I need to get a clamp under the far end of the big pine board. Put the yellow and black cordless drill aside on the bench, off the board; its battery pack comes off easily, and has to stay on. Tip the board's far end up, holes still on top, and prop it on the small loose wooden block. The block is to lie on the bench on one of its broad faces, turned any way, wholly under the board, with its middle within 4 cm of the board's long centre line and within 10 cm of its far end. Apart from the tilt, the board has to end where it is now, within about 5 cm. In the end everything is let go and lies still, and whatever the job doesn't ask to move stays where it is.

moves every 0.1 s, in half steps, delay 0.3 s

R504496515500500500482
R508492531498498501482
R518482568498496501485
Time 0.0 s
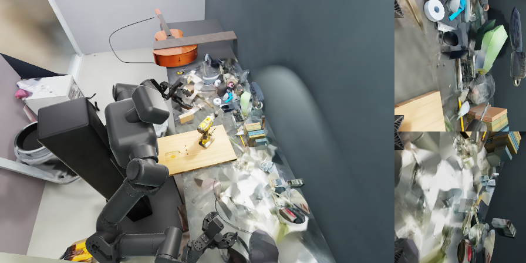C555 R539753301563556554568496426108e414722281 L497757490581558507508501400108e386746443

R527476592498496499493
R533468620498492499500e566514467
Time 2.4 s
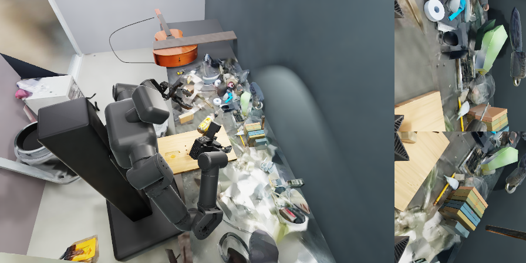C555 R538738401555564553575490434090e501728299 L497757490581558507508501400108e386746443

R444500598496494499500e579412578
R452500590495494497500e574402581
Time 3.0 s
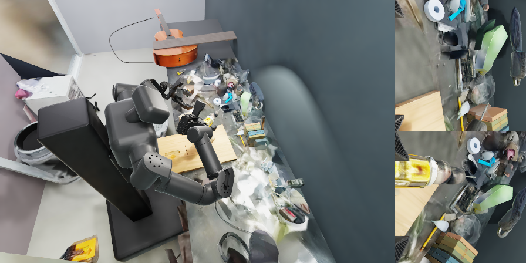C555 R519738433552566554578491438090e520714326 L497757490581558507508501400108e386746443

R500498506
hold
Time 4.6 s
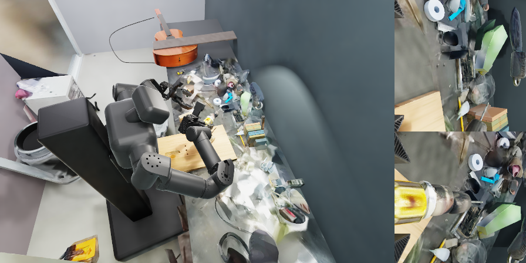C555 R517752445545566560580499440085e521711330 L497757490581558507508501400108e386746443

R499500498500500500460
R498504499498500501460
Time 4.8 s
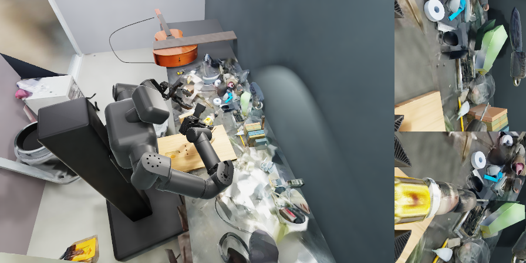C555 R518756445545567559580499440068e520712330 L497757490581558507508501400108e386746443

R498504499498500501460
R498504499500500500460
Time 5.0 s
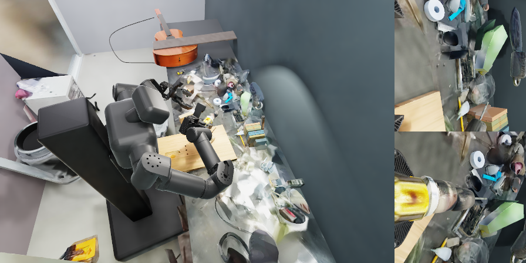C555 R518755445546566559580499440051e520712330 L497757490581558507508501400108e386746443

R498504499
R497504497
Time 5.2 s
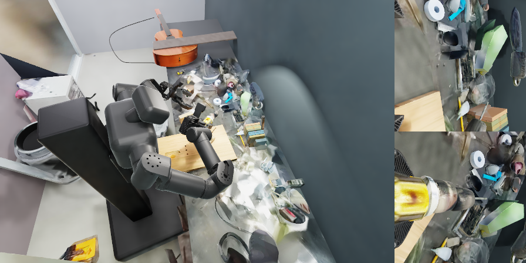C555 R518755445546566559580499440051e521712330 L497757490581558507508501400108e386746443

R497504497
R498504499
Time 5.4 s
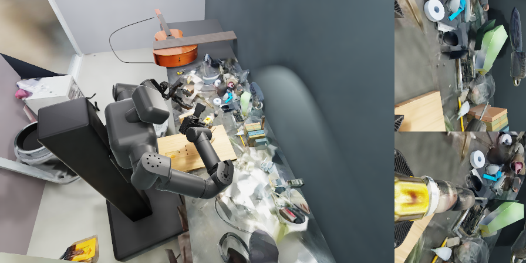C555 R518755445546566559580499440051e520712330 L497757490581558507508501400108e386746443

R498504499
R498504499
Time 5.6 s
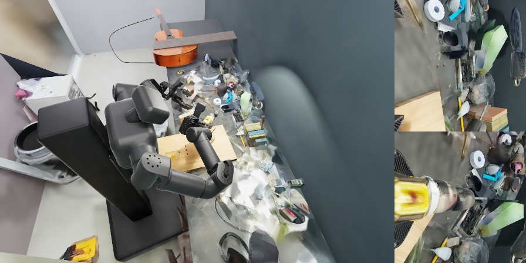C555 R518755445546566559580499440051e520712330 L497757490581558507508501400108e386746443

R498504499
R498504499
R498490499
R498476499
R498464499
R501452504
R506454509
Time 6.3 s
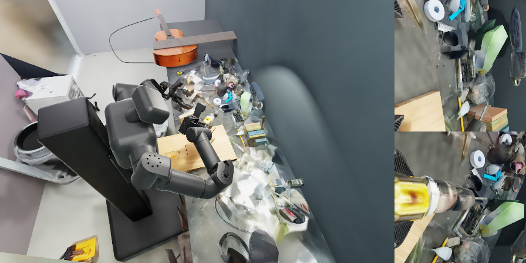C555 R518755445546567558580499439051e521712330 L497757490581558507508501400108e386746443

R509462510505500496490
R505474509
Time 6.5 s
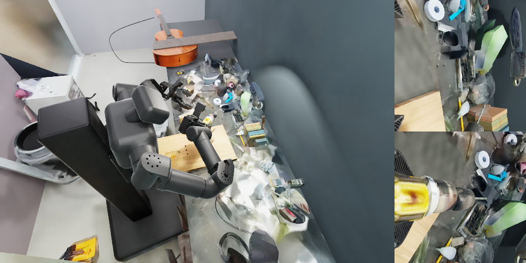C555 R517754443544569557580498440051e521711331 L497757490581558507508501400108e386746443

R506476509505500496490
R508476508507502496490
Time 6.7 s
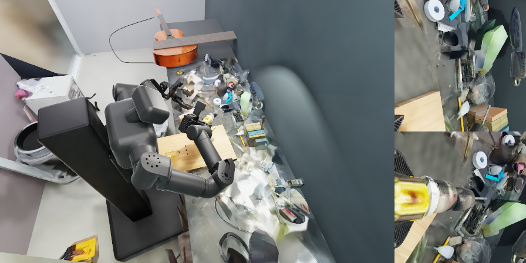C555 R517752444544569557580498440051e522710331 L497757490581558507508501400108e386746443

R508476508505502496490
R504478507
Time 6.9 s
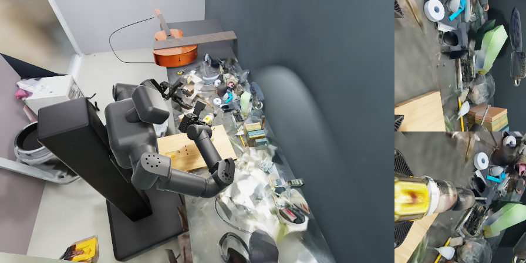C555 R517752444544569557580498440051e522710331 L497757490581558507508501400108e386746443

R506478507
R506478509505500496490
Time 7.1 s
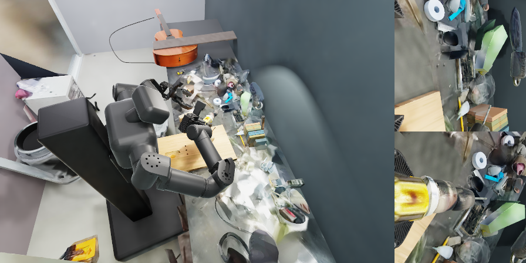C555 R517752444545569557580498440051e522710331 L497757490581558507508501400108e386746443

R506478509505500496490
R512474497506500498490
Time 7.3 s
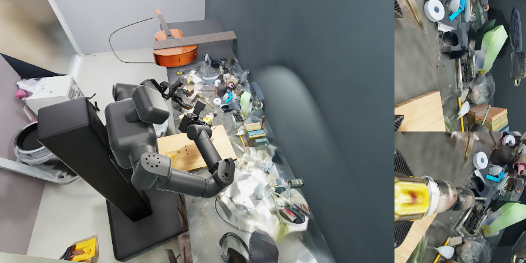C555 R517752444544569557580498440051e522710331 L497757490581558507508501400108e386746443

R517472485
R531466462505502496490
R538462450505504496490
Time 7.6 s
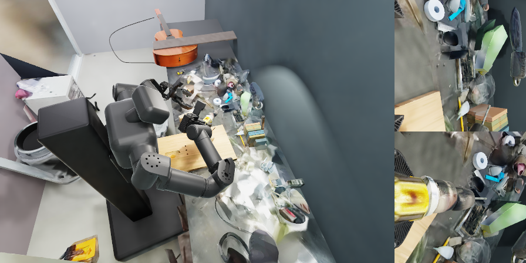C555 R517752444544569557580498440051e522710331 L497757490581558507508501400108e386746443

R551462430505508495490
R558466418505512495490
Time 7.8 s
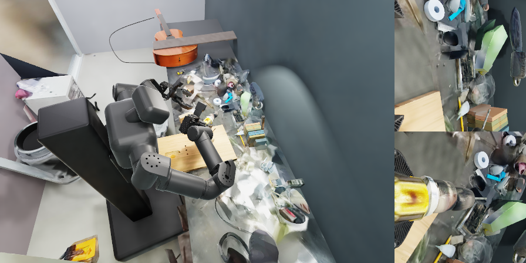C555 R518751440543569558580499441051e522709327 L497757490581558507508501400108e386746443

R566472407505516496490 Le491494511
R565478405505518496490 Le489494511
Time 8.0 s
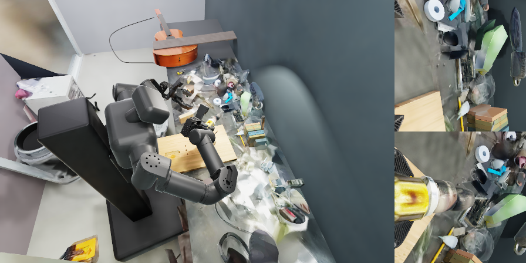C555 R522750434544569557579499439051e523708320 L497757490581558507508501400108e386746443

R567478405505518496490 L497502503
R566478407505518496490
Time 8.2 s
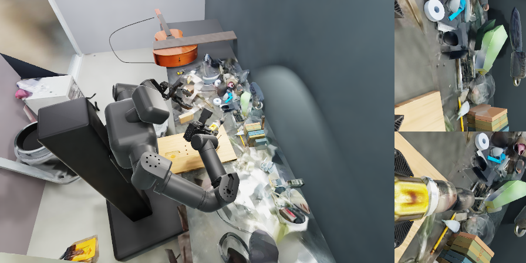C555 R527749425547569555577498436051e522705311 L497757490581558507508501400108e385746443

R569476404503520495490e459480412 L486514504499494498491
R569478404503520495490e454480415 L475528507501486498491
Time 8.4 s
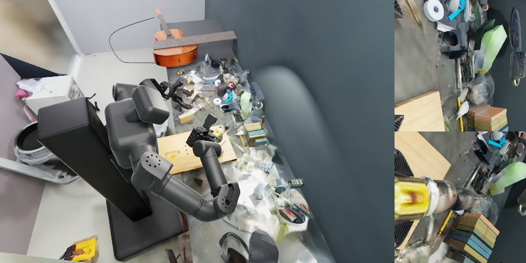C555 R532749417550569553574499433051e520704303 L497757490581558507508501400108e384746444

R564482408505518495490 L457552510499476498493
R563484410503518495490 L449564510498472494500e447472396
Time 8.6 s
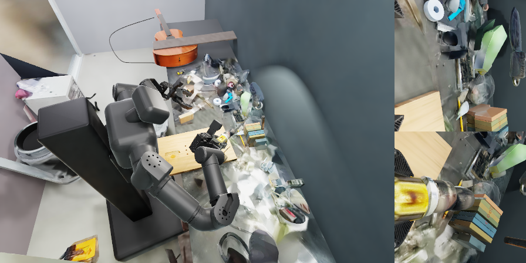C555 R539749404553569549569499427051e516700291 L497757490581557508509501400108e384746443

R554496423503514495490 L444570509498472494500e439460413
R547508435503510495490 L442568510499472498500
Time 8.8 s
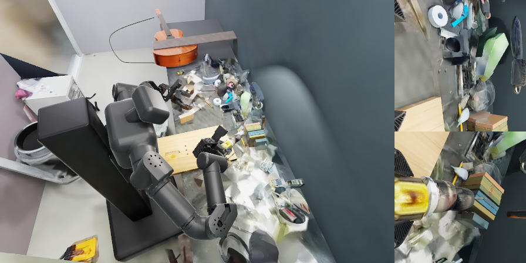C555 R545749395556569546564499423051e511698283 L494760491582556514516502401101e381745436

R531526454503506495490 L448564506498474499500
R524538466501504496490 L450562505497476497500e441450483
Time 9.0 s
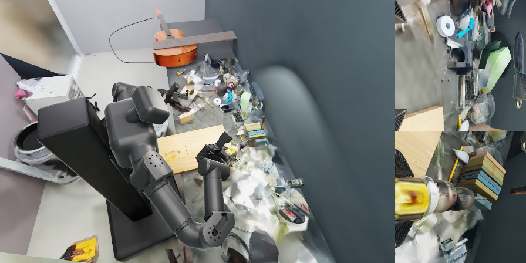C555 R550750386558569543560499420051e507695276 L490765493582553523526502403100e376742426

R512532484 L455556504499480498500e454458490
R508520492 L461550500498484501500
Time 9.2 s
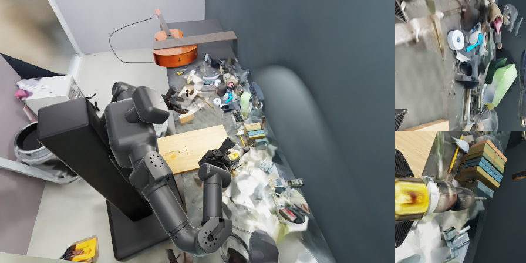C555 R553752380560568542558499418051e503693272 L484771494580551531536501407100e370738420

R508506498505502495490 L481528497498492501500
R503502497503502495490 L493512498e478484525
